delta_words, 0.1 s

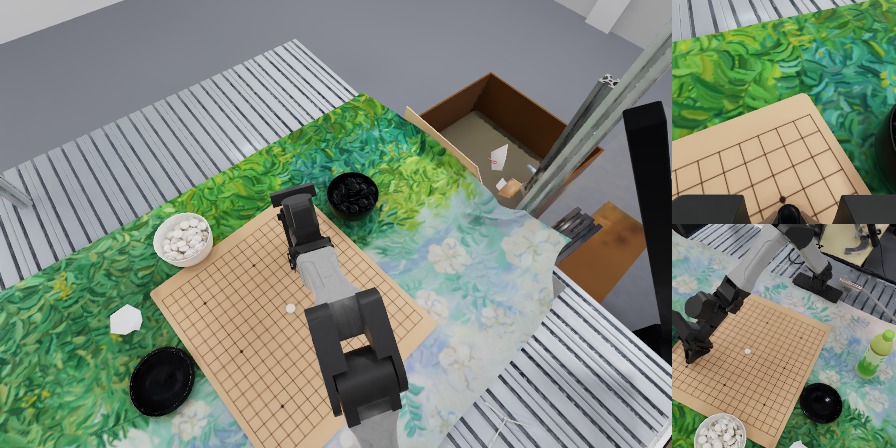R -82 781 410, -23 65 73, 95 -2 31, 17. Camera 805, 0 87 49, 100 0 0

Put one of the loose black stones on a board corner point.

R left 11 up 6 away 14 tipaway 4 ccw 1 tipleft 2 close 2
